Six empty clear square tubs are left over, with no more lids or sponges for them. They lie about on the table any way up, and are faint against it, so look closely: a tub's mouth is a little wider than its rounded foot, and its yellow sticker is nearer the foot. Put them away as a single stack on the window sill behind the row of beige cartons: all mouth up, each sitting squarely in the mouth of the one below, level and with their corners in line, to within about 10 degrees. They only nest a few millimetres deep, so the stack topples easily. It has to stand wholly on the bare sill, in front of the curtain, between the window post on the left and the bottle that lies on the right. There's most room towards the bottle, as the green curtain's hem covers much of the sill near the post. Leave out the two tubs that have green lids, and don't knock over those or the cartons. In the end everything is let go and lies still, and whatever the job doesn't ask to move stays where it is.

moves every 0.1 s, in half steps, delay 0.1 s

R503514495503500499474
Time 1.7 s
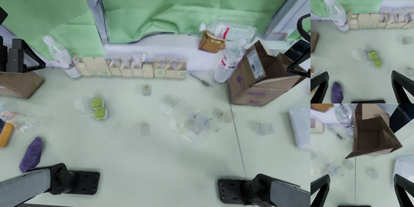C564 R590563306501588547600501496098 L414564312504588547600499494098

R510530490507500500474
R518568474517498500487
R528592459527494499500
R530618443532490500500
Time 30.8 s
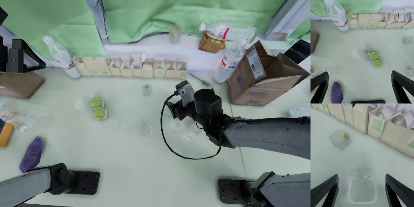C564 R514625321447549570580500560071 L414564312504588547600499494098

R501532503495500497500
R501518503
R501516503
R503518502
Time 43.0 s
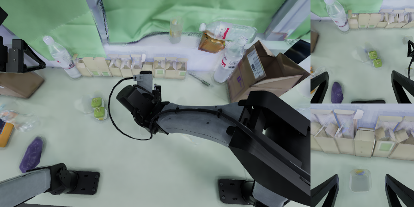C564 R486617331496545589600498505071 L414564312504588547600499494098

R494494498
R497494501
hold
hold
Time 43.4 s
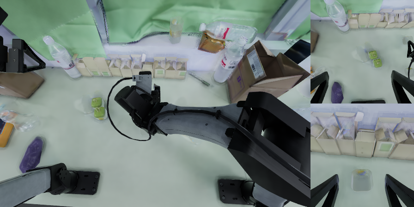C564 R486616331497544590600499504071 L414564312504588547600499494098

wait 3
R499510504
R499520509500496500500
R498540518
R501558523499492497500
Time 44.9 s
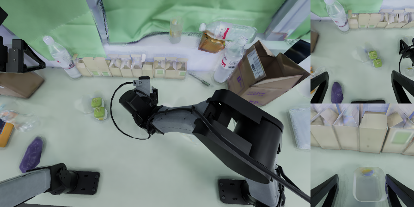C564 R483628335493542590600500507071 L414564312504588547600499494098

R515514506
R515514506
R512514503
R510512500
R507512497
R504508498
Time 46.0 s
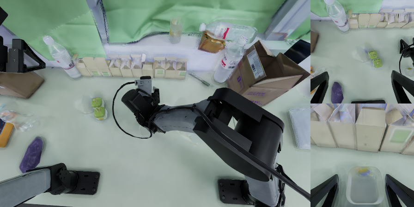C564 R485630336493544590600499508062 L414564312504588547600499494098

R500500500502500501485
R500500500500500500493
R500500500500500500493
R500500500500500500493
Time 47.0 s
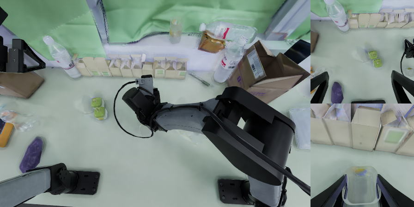C564 R488626336495548588599494509045 L414564312504588547600499494098

R553302553510474514490
R559318548509468508490
R555336540505462506490
R549340538504458505490
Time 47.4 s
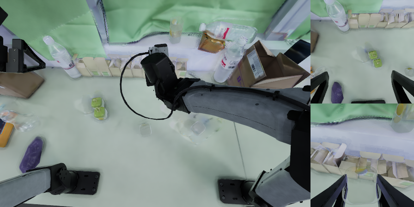C564 R500600346486545588599498516045 L414564312504588547600499494098

R542326541508458510490
R537302545513456516490
R533304547516460516490
R529316549516464516490
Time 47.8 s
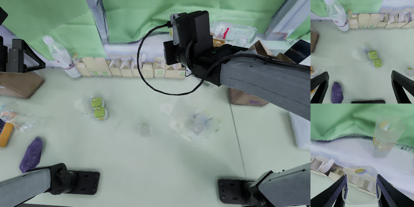C564 R513583356474550583595500530045 L414564312504588547600499494098

R511362561518478510490
R497408575515490506490
R486468566507498500490
R491494552502502497490
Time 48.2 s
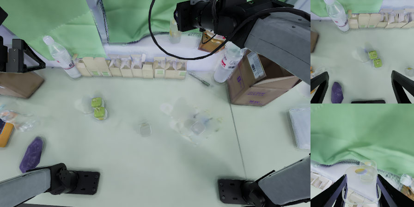C564 R517565368467543584593501536045 L414564312504588547600499494098

R495480528
R498456513511500502490
R499450504511500505490
R501454503509500504490
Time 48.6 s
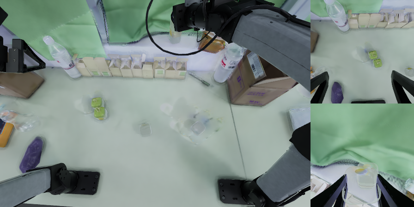C564 R516569372468546583593500536045 L414564312504588547600499494098

R501454503509500504490
R499454502509500504490
R500466500508500503490
R501478498
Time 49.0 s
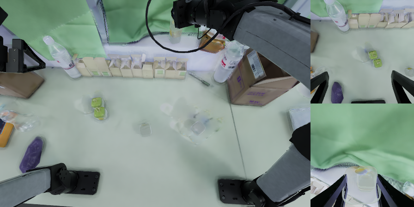C564 R516566373468543584593500536045 L414564312504588547600499494098

R501484498
R501484498
R501486498
R501488498
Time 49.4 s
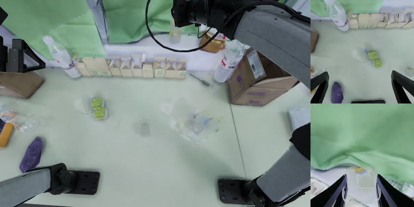C564 R516565373468543584593500536045 L414564312504588547600499494098

R501488498
R501488498
R501490498
R499492497
R502492497
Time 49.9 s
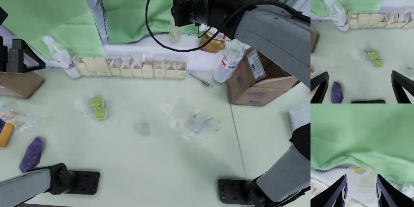C564 R516565373468543585593500536045 L414564312504588547600499494098

R502494497
R499494497
R501496498
hold
hold
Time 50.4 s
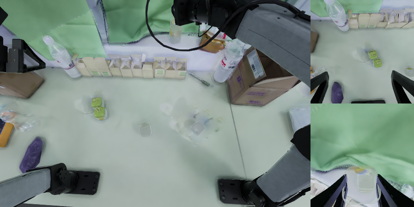C564 R516563373467542585593500536045 L414564312504588547600499494098

hold
R501506503
R501508506
R500518517500504500490
R501528527
R502540536497506498490
R502556543495508497490
R499566540493506495490
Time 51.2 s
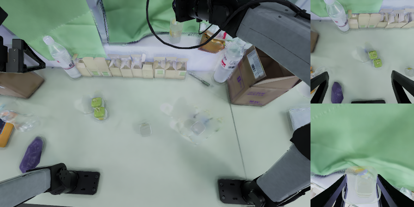C564 R517561375468538587594500534045 L414564312504588547600499494098

R499570533491506496490
R497558525491504496490
R496546519492502497490
R498542518494502498490
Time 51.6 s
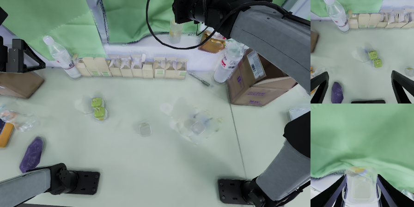C564 R517564378470538587595499533045 L414564312504588547600499494098

R496546517492502497490
R497548515492502497490
R497548515492502497490
R497544512492502497490
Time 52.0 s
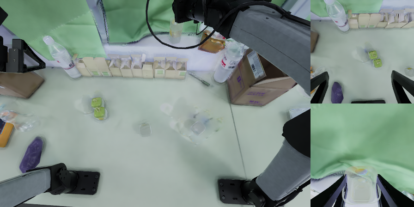C564 R517565379471539588595499532045 L414564312504588547600499494098

R497530508
R501512503
hold
hold
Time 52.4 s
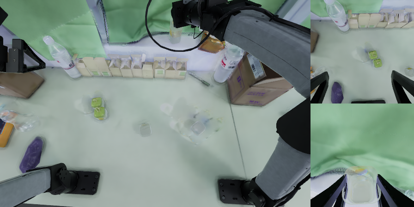C564 R517570380472541587595498532045 L414564312504588547600499494098

hold
R499508502497500501490
R498518503
R497520505
R497524505496500499490
R498522503
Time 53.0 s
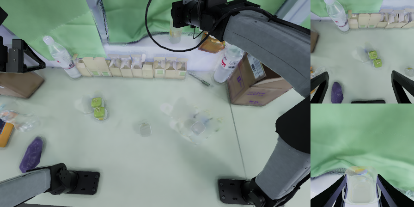C564 R517570380472541587595499531045 L414564312504588547600499494098

R499518502
R500512500
R500508500
R498508499
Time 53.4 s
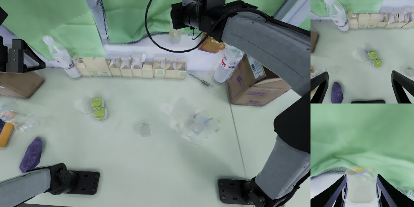C564 R517572381472542586595499531045 L414564312504588547600499494098

R498508499
R498508499
R500508500
R500506500
R500504500
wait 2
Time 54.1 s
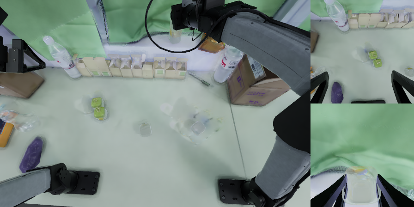C564 R517573381472543586595499531045 L414564312504588547600499494098

hold
R500500500500498500527
R500500500500498500527
R498500499500498500517
hold
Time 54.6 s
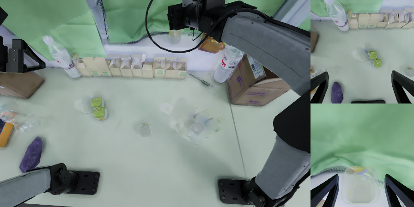C564 R517573381472543586595499531070 L414564312504588547600499494098

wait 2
R503498485
R507494468
R523490424497502498500
R535462386499504502500
R540456360486518503500
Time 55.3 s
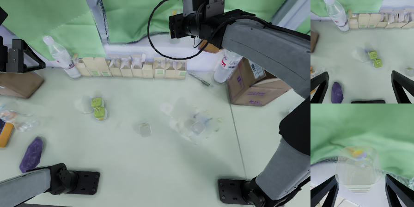C564 R521580372474550582595499531071 L414564312504588547600499494098

R542472354471532504500
R531514366456544504500
R527544385449552504500
R528552398447558507500
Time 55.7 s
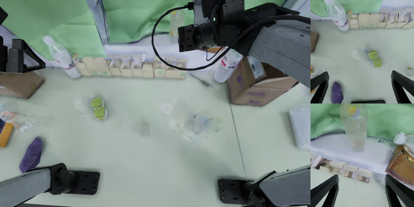C564 R527581351486569571598501518071 L414564312504588547600499494098

R522536411453560509500
R516540416454560514500
R513554414450560517500
R510560410449560521500
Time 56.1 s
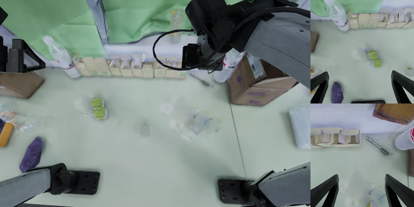C564 R534593330506592539599500485071 L414564312504588547600499494098

R503560407448558527500
R503564403446556533500
R508578392440556534500
R515578386438556538500
